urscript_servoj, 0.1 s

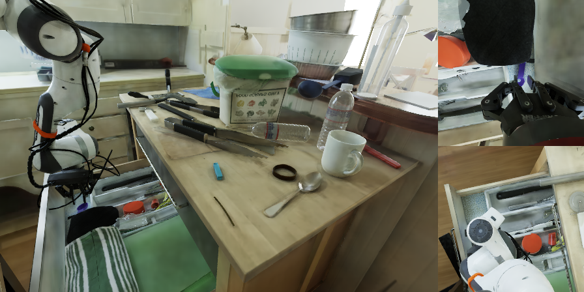R joints -1 61 18 -125 -90 164 33, 313 219 -329, -9 0 -100, -91 41 8, 32. Camera 197 -636 312, 66 59 -48, 68 -73 4
servoj([-0.0157, 1.0701, 0.3174, -2.1743, -1.5631, 2.8708, 0.5744])
rq_move(161)

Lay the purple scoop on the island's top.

servoj([-0.0232, 1.1155, 0.3160, -2.1463, -1.5659, 2.8989, 0.5234])
rq_move(160)
